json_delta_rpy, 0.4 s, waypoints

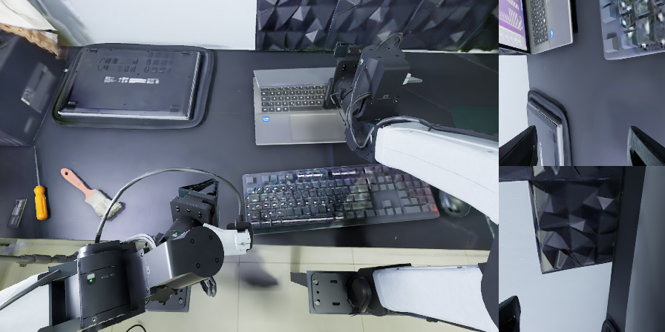R 461 -190 168, 94 2 -33, -33 -2 -94, 85. L 169 70 127, 77 -28 -57, -59 4 -81, 62. Camera 49 -1 571, 39 1 -92, 1 -100 0

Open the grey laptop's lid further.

{"right": {"position": {"x": 60.6, "y": 2.4, "z": 72.5}, "rotation": {"roll": 1.0, "pitch": -7.6, "yaw": 0.5}, "grip": 0.86}, "left": {"position": {"x": -23.8, "y": -20.7, "z": -18.6}, "rotation": {"roll": -0.1, "pitch": -0.8, "yaw": 4.7}, "grip": 0.53}}
